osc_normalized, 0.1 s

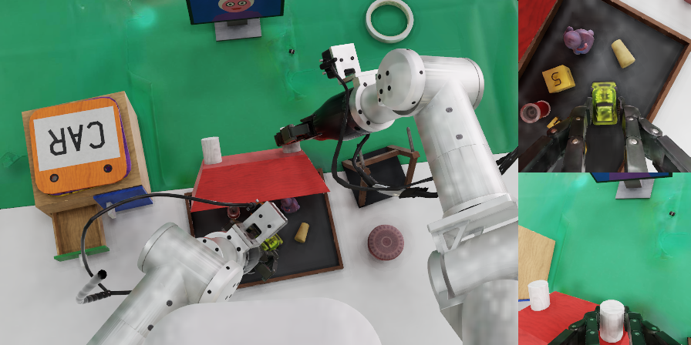R 504 -91 132, 13 45 -89, 23 -88 -41, 30. L 339 -29 29, 18 -29 -94, -84 -54 1, 31. Camera 139 1 1314, 25 -3 -97, -11 -99 0

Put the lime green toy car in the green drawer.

[0.000, 0.000, 0.000, 0.000, 0.000, 0.000, 1.00, 0.000, 0.000, 0.000, 0.000, 0.000, 0.000, 1.00]
